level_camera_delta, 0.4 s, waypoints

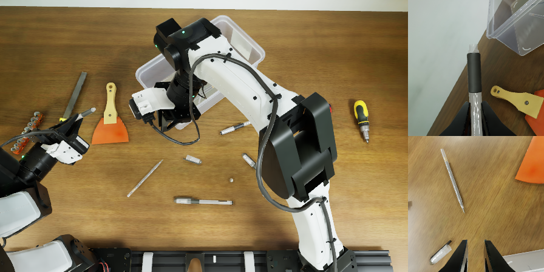R -82 618 261, -41 85 -32, -48 10 87, 15. L -280 606 268, 45 16 88, 51 76 -40, 9. Camera 747, 1 93 36, 100 -1 0

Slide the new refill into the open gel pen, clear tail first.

R453578416504458512511 L500500500500500500491
